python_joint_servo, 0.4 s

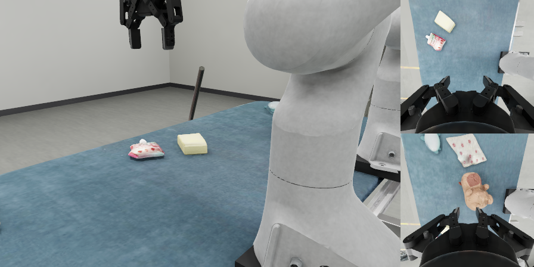R joints -2 -39 -3 -163 -3 124 41, 319 -281 257, 1 -1 -100, -100 -1 -1, 43. L joints 0 -40 1 -153 0 112 44, 328 251 316, -2 -1 -100, -100 -3 2, 85. Camera -160 654 346, 64 -71 -31, -74 -67 0
right.servo_j([-0.042, -0.681, -0.052, -2.840, -0.049, 2.165, 0.722])
right.gripper.move(0.043)
left.servo_j([0.002, -0.701, 0.009, -2.675, -0.007, 1.954, 0.768])
left.gripper.move(0.085)

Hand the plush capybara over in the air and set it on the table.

right.servo_j([-0.073, -0.614, -0.090, -2.904, -0.080, 2.299, 0.682])
